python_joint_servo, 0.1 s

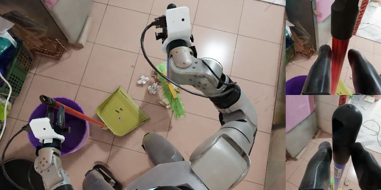R joints -1 -46 -19 -32 73 49 -59, 300 -331 921, 77 -55 -34, -55 -83 10, 22. L joints -20 5 -5 44 -6 -11 -30, 372 48 751, 78 -57 -26, -57 -82 7, 20. Camera 87 -48 1473, 19 -17 -97, -66 -75 0
right.servo_j([-0.016, -0.805, -0.325, -0.560, 1.265, 0.855, -1.032])
right.gripper.move(0.022)
left.servo_j([-0.348, 0.085, -0.081, 0.763, -0.096, -0.184, -0.527])
left.gripper.move(0.020)

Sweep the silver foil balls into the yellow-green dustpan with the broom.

right.servo_j([-0.039, -0.836, -0.269, -0.548, 1.184, 0.829, -0.916])
right.gripper.move(0.000)
left.gripper.move(0.000)
